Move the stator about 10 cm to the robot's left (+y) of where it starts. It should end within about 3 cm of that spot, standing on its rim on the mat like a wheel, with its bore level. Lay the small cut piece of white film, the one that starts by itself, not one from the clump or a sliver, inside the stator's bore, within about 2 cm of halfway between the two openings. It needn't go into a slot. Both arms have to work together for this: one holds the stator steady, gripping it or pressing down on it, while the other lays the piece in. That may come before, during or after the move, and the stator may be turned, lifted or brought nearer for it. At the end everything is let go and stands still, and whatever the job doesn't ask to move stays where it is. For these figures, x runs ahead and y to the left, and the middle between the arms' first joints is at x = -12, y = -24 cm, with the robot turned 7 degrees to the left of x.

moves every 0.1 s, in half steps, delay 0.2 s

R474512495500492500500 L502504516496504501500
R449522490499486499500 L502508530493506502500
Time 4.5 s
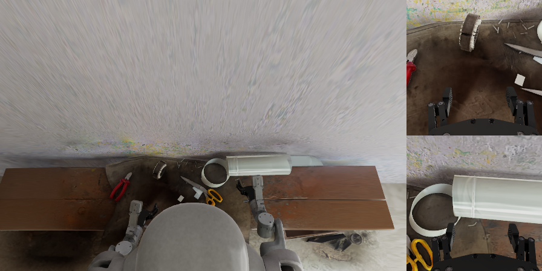C564 R559790328491556582599501511070e567744194 L443795304514558580599499483070e425726179

R435532484496482499493 L504504542494508503500
R430532483497482500493 L501506542493508504500
R433530486499482499495 L504506542494508503500
R433530486499480499495 L506506545494508503500
R432530487497480500495 L507508548492510503500
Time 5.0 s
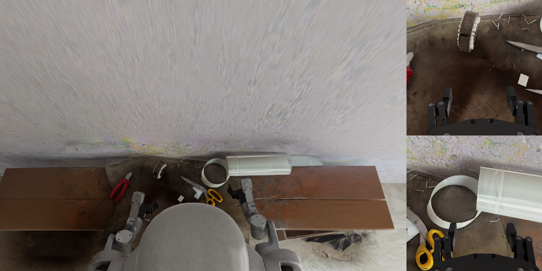C564 R546796325481557580597500523064e568744194 L444798311517564575598500478070e422733186

R433530486497480500500 L507506551492510503500
R432528487499480499495 L504506551493510504500
R433530486499482499500 L507508551493510504500
R432528487499482499500 L505508549492510503500
R430530486499480499495 L507506551492510503494
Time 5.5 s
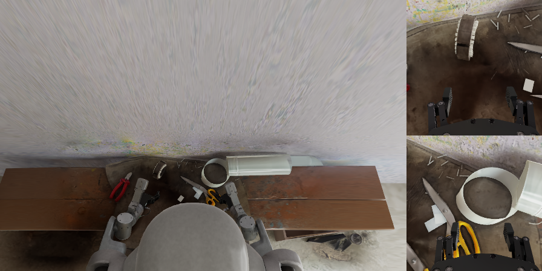C564 R529804321469559574592500539058e570745197 L445801322520571568595501470070e417742200

R432528487500480500495 L504506551493510504494
R432528487497482500500 L504508551493510504500
R432528487497482500495 L504508551492508503500
R432528487499480499495 L504506551492508503500
R432528487499480499500 L504506551492510503500
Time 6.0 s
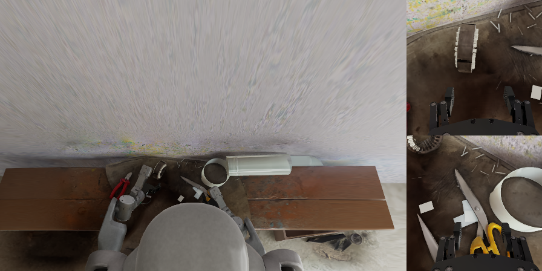C564 R512811317458561567584500554052e570748202 L446804333523577559593501462065e413748217

R430526489499482499495 L502506547493510504500
R438524490500484500495 L502506541493508504500
R448520491499486501500 L503504534494506503500
R459516494500488500500 L501502528496504501500
R474508498500492500500 L500502517
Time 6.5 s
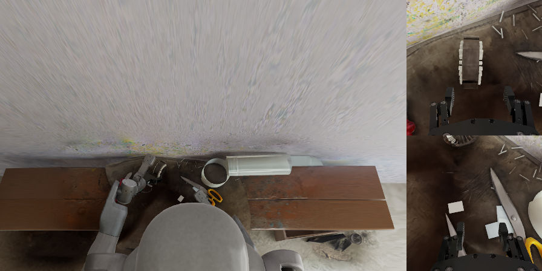C564 R496818314448562559575500566045e567751209 L447807343525582551590500456065e410750233

R479508496 L499502513497504503500
R479508496500494500500 L502504510
R477508498500494500500e506506520 L499502513
R482506499e509504520 L502502510499502501500
R487506499500496497500 L503502508e490494519
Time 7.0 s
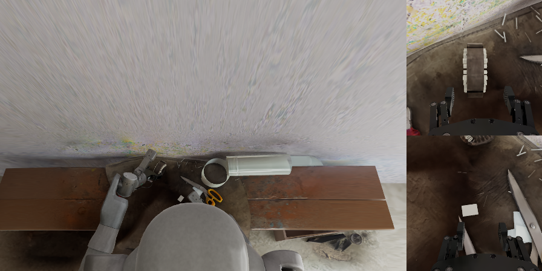C564 R489821312445562555571501571044e566752212 L446807347525583549588500453065e409750239

R489506497499494499500 L502502507497502500500
R489506497 L496502507
R489506497500496500500 L500500508499502501500
R490504499 L501502504
R493500502
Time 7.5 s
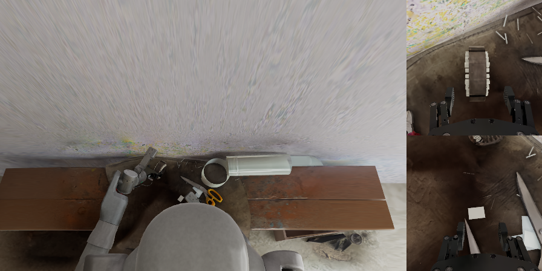C564 R486823311443563553568501573044e567753215 L447808349526584547588500452065e408749243

R497500500
R497498500
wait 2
L506518511
L512536520
L517542522499498499500
L515538522
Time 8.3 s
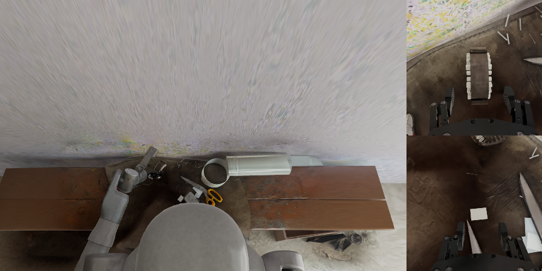C564 R485823311443563552568500573044e567753216 L447810351525585547588500452065e408749245

L512528520
L510522515
L509514511
L507508507
L504502504501500501460
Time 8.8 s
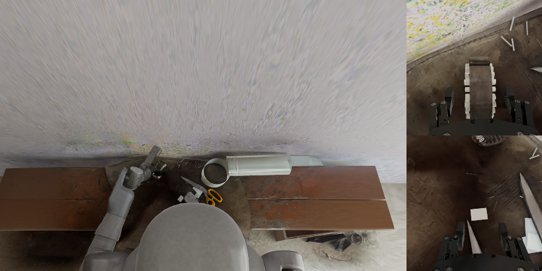C564 R485823311443563552568500574044e567753216 L449819355525585546588500452065e413750249

Re509500506 L503500503501500501460
Re509500506 L504498501501500499460
R504502501 L503498500501498499463
L503498500501498499463
L501498501500500500463
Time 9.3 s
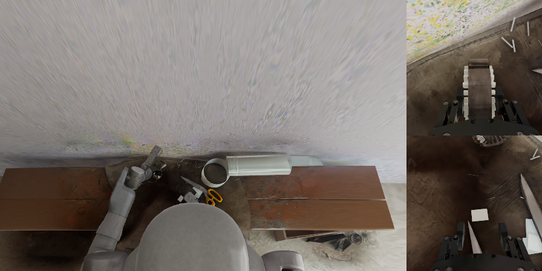C564 R485823311442563552568501574044e567753216 L450819356525585547588500452039e413750250

R496510504 L503486500
R490518510 L501474499500504500490
R485520513 L501456496501510499490
R483520514 L497448494504516499490
R487514507 L497460500506512500490
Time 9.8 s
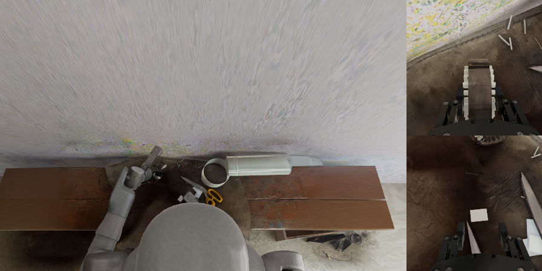C564 R484826313443563552568500573044e566754218 L450816353526586544587499450039e411749249

R490510507 L496468499504510501490
R489512509 L501468493503514500490
R489512509 L498468493503514500490
R490510507e505502521 L497470500503512500490
R493506504e510502518 L499476504503508500490
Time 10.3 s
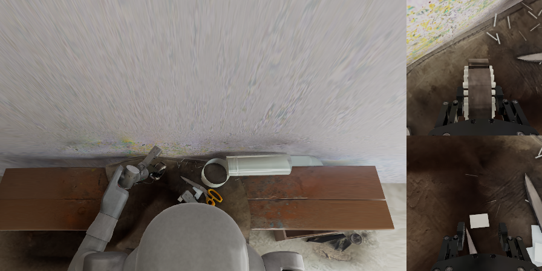C564 R482829315443563552568501573044e563755221 L450810351531585542581499441039e405746249

R496506504 L500476506503506500490
R496508504 L501478504504506499490
R494508503 L501476501504508499490
R493506504 L500478500503508500490e479482505
R493506504 L500478500503508500490
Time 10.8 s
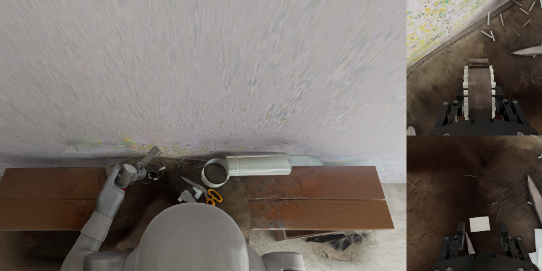C564 R480831316443563552568500574044e563755224 L449807349534585540577499436039e401743249

R494502503 L499480507504504501490
Re509500508 L500484508
Re509500508 L503488508
L502490510
L502490510
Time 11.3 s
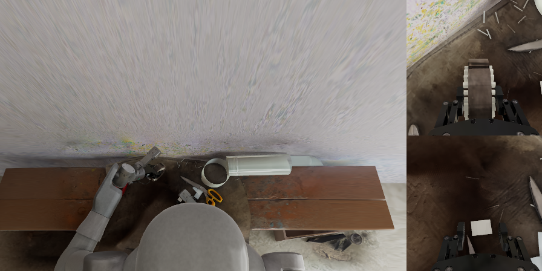C564 R479832316443563553568501573044e563756226 L449805348535586538574499433039e398741250

L502490507
L502492507
L501494504
L499496504
hold
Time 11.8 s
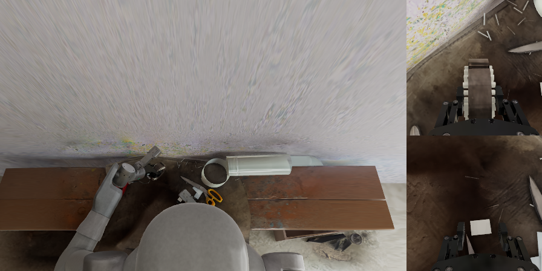C564 R479832316443563552568501573044e563756226 L450804349535585539574500433039e398741250

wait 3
R496510504
R493516507501502499500
R492510506
R490508504
R493510507
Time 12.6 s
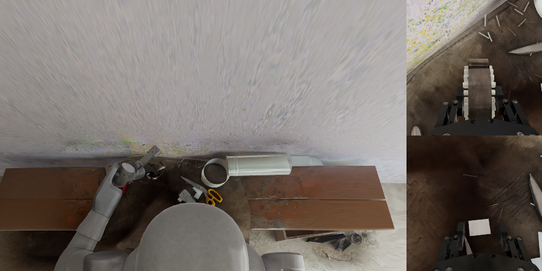C564 R479834317444563553568500573044e562756228 L449804349535585539574500433039e398741250

R493510507e502502521
R493508504e506500520
R497508503
R499508501
R499508501
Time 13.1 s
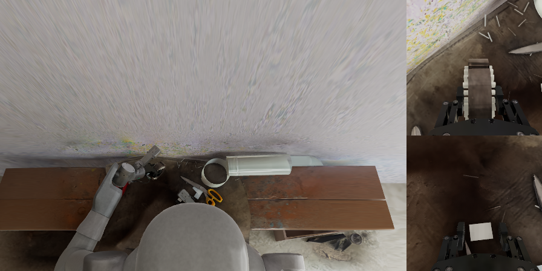C564 R478837318444563553568500573044e562756231 L449804349535585539574500433039e398741250

R500510497
R501510496
R503510494e507500507
R503510494e507500507
R506510494
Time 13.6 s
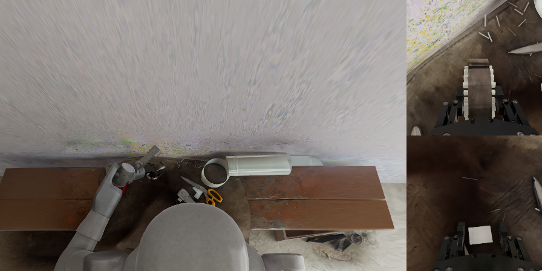C564 R477837319443562554569500573044e561756232 L449804349535585539574500433039e398741250

R506510494
R506510494
R506508494
R506508494
R506508494
R506506494
R506506494
R506506494
R504506493
R504506493
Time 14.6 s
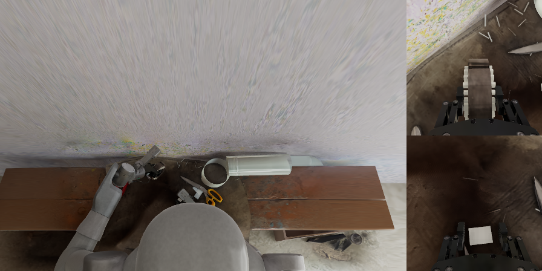C564 R477837319443562554568500573044e562756233 L449804349535585539574500433039e398741250

R503506494
R503506494
R503506494
R503506494
R503506494497500500500
R503506494
R503506494
R503506494
R503506494
R503506494
R503506494
R503506494
R503506494
R503506494
R503506494
R503506494
R503506494
R503506494
R503506494
R503506494
R503506494
R503506494
R503506494
R503506494
R503506494497500500495
R503506494497500500495
R503506494497498500495
R503506494497498500495
R501506496497500500495
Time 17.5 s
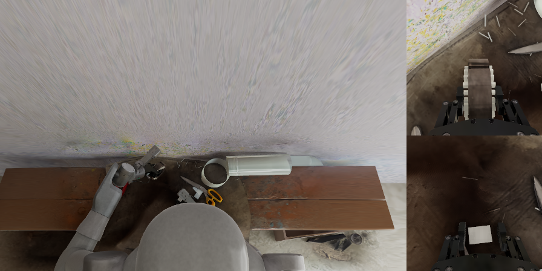C564 R477837319443562554569500573041e562756233 L449804349535585539574500433039e398741250

R501506496497500500495
R500506494499500499495
R500506494499500499495
R500506494497500500495
R498506493497500500495
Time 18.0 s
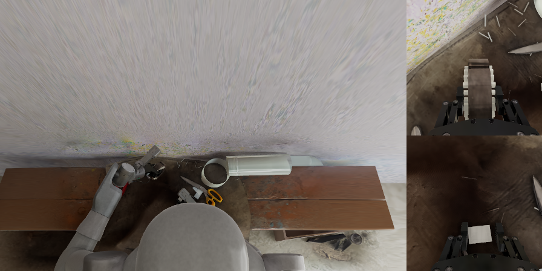C564 R477837319443562553568500573034e562756233 L449804349535585539574500433039e398741250

R498506493497498500495
R498506493497498500495
R500504494499500499495
R500504494499500499495
R500504494499500499495
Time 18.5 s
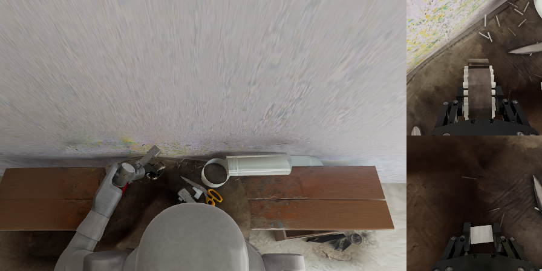C564 R477837319443562553568501573029e562756233 L449804349535585539574500433039e398741250

R500504494499500501508
R500504494
R500504494
R500504494
R500504494
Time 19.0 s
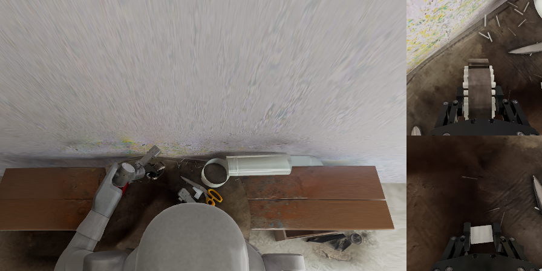C564 R477837319443562553568501573029e563756233 L449804349535585539574500433039e398741250

R500504494
R500504494
R500504494
R500504494
R497490497
R494476500
R481456517507498507500
R467442535514498514500
R456440549516500518500
R446438556519500521500
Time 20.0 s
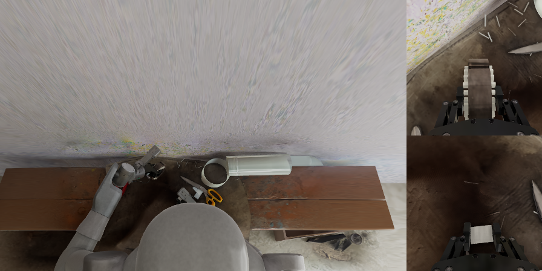C564 R476833320441561554568501573029e563756233 L449804349535585539574500433039e398741250

R444440560519500521500
R446444559517498519500e478498548
R447442560520498519500e477496556
R447442560522498518500
R453450549516500515500
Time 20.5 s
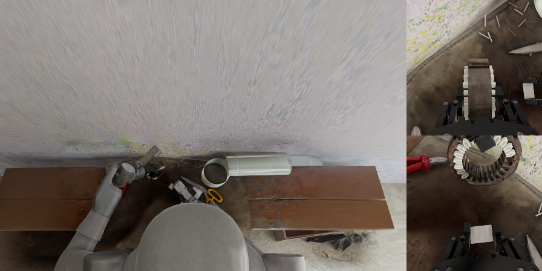C564 R464820332433542561567501574029e558756240 L449804349535585539574500433039e398741250

R460454542513500515500
R475470526507500510500
R487484513e499496518
R494488506e506498511
R496490504
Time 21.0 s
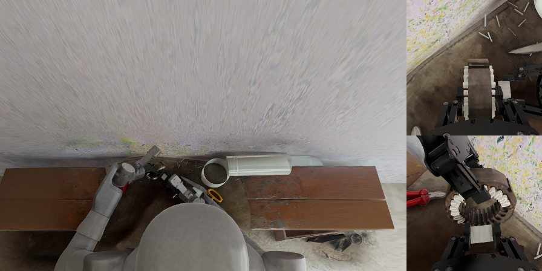C564 R456813341429529564567501574029e552755248 L449804349535585539574500433039e398741250

R496488504
R496488504
R496490504
R497494503
R499496501
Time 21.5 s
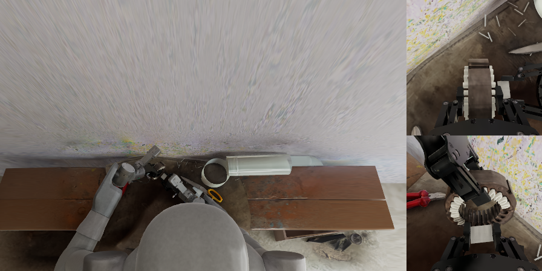C564 R456812341429528564567500574029e552755249 L449804349535585539574500433039e398741250

hold
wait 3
R490498507
R480496514
R478496517
R482500516
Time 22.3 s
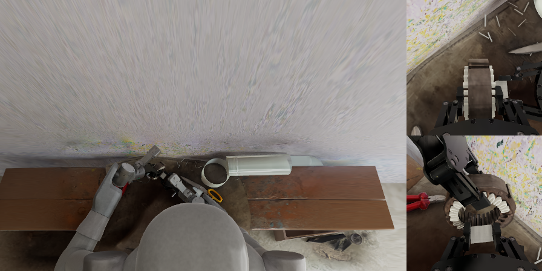C564 R455811343429528564567501574029e551754250 L449804349535585539574500433039e398741250

R486502512e495492528
R489502509e501492528
R490502510
R492504511
R487500510
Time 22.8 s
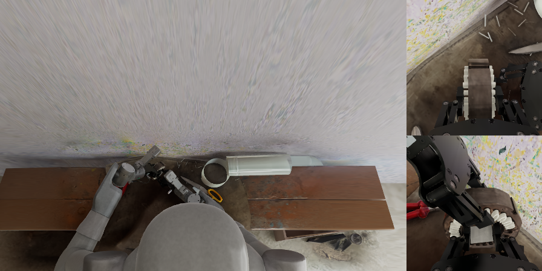C564 R451811346429527564567501574029e548753256 L449804349535585539574500433039e398741250

R492502506
R496502501
Re504498510
Re506498508
hold
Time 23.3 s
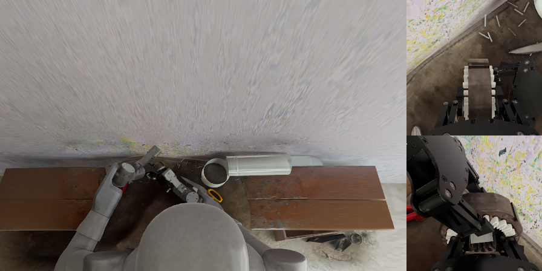C564 R449811348429527564567501574029e546752258 L449804349535585539574500433039e398741250

hold
hold
hold
hold
R500500500500500500514
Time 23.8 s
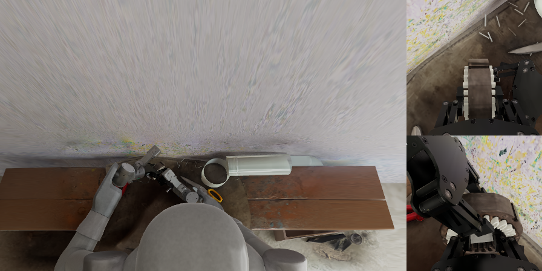C564 R449811348429528564567501574029e547751259 L449804349535585539574500433039e398741250

R501500501500500500508
hold
hold
hold
hold
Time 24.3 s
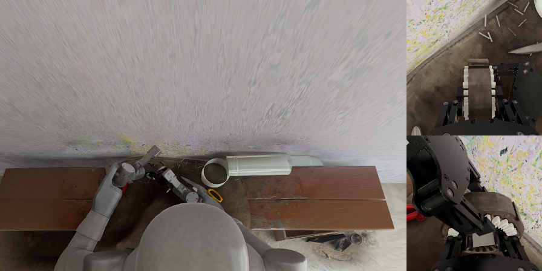C564 R449811347429528564567501574036e547751258 L449804349535585539574500433039e398741250

R514500488
R528500477
R545504460
R553504451
R543504453
R540494453e563504469 L485508505
